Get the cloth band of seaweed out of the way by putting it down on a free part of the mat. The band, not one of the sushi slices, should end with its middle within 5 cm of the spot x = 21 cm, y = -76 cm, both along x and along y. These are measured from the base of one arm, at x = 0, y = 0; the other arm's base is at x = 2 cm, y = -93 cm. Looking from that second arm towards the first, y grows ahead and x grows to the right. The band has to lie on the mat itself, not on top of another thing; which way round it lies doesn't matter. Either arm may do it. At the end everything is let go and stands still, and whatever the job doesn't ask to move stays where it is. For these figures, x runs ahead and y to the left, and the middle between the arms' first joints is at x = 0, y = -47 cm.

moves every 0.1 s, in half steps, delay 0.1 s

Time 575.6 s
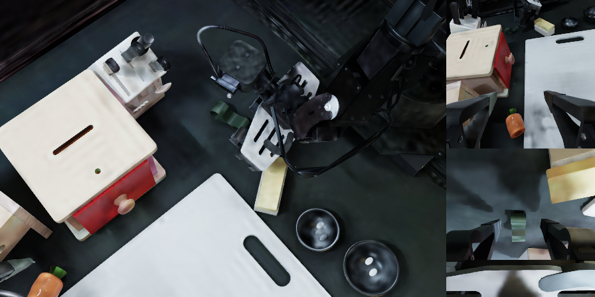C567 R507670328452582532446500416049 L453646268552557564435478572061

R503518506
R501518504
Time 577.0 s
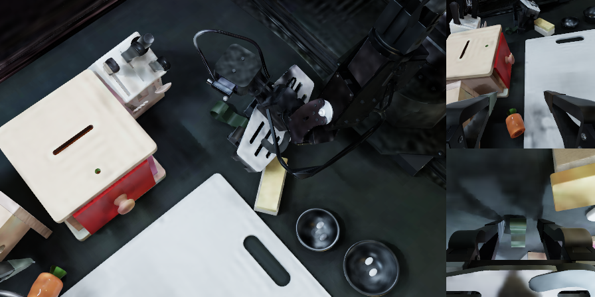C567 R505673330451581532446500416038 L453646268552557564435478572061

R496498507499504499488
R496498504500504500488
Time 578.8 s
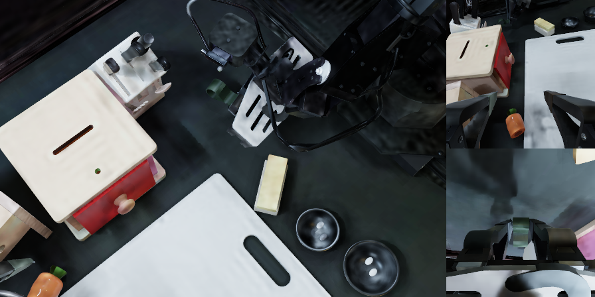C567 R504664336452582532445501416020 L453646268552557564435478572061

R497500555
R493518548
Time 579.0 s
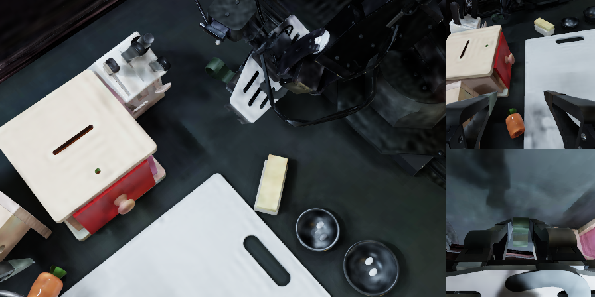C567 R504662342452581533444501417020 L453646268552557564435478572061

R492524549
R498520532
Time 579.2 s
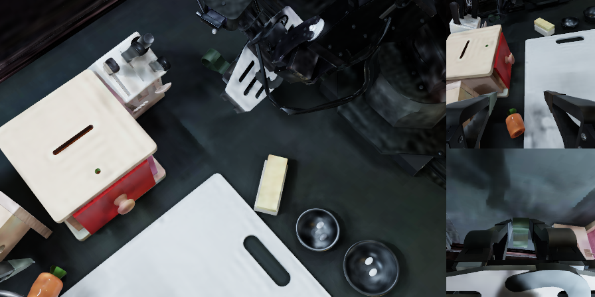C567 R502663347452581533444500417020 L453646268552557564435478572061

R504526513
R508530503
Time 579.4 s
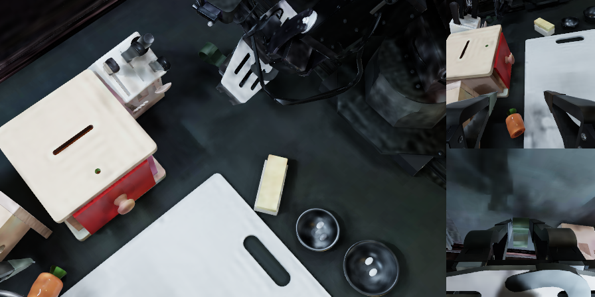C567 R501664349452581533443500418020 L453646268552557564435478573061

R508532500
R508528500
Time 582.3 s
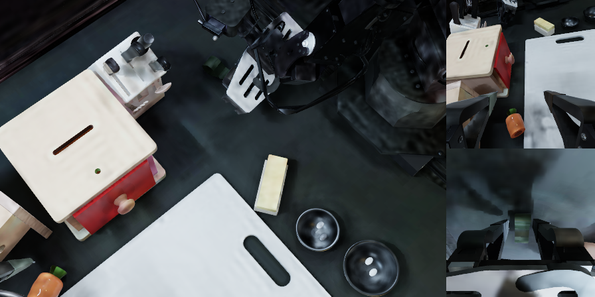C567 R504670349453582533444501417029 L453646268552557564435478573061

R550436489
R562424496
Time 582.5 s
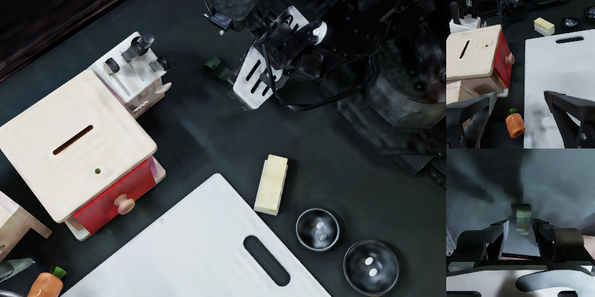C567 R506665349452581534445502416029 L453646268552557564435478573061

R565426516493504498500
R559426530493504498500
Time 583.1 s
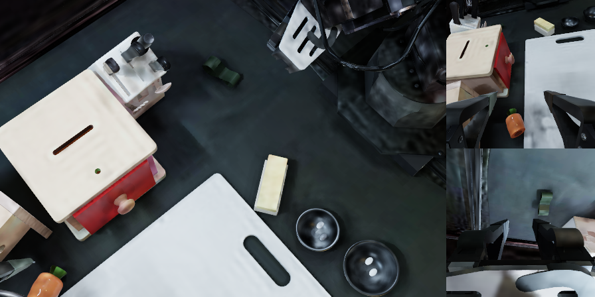C567 R518651353453582533444501417029 L453646268552557564435478573061

R489492497
R489492497
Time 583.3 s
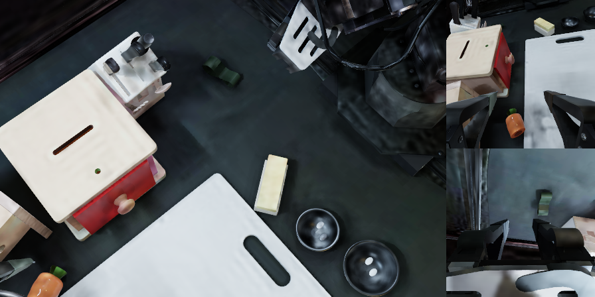C567 R518651353453582533444501417029 L453646268552557564435478573061

R490494495
R493496498
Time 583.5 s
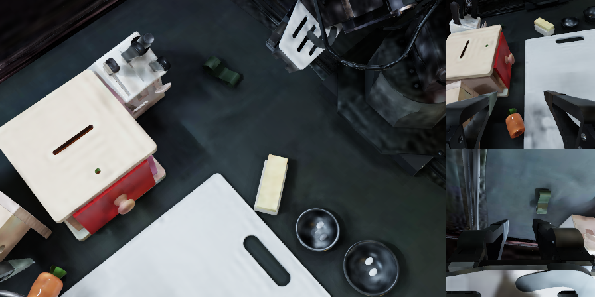C567 R518650353452582532444501417029 L453646268552557564435478573061

R496498498
hold
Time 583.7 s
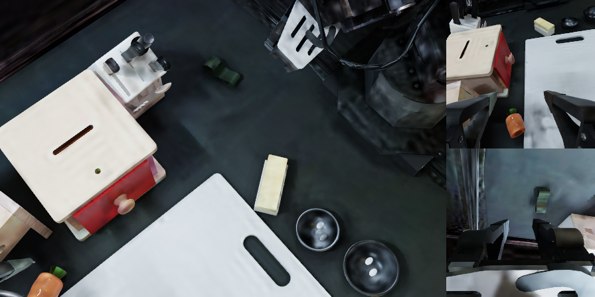C567 R517650353452582532445500417029 L453646268552557564435478573061

hold
hold
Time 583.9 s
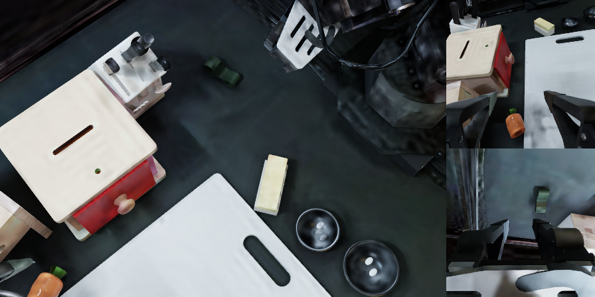C567 R517650353452582532445500417029 L453646268552557564435478573061

hold
hold
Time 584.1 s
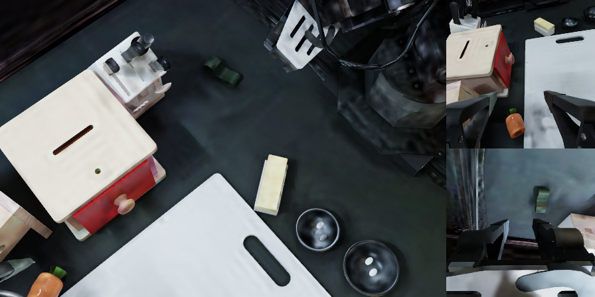C567 R517650353452582532445500417029 L453646268552557564435478573061

hold
hold
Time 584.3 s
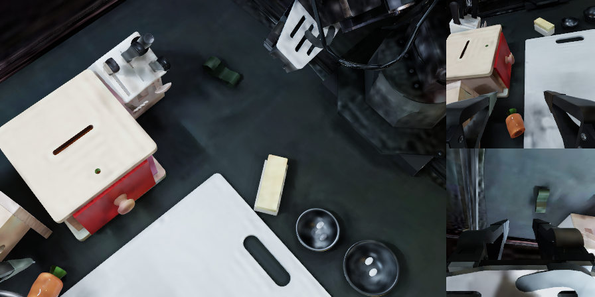C567 R517650353452582532445500417029 L453646268552557564435478573061

hold
hold
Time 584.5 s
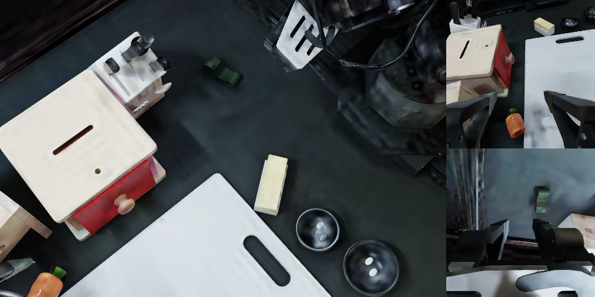C567 R517650353452582532445500417029 L453646268552557564435478573061

hold
hold
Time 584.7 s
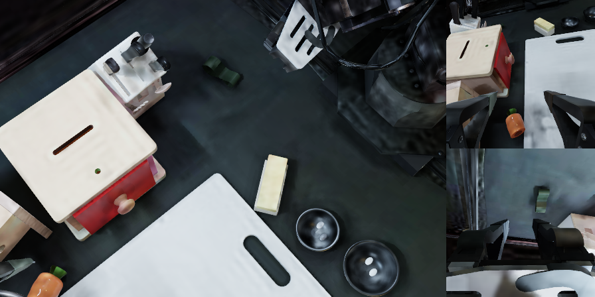C567 R517650353452582532445500417029 L453646268552557564435478573061

hold
hold
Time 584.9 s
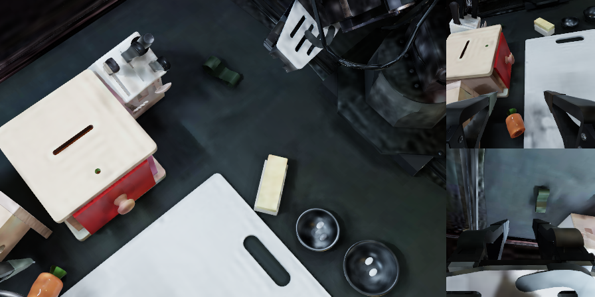C567 R517650353452582532445500417029 L453646268552557564435478573061

done
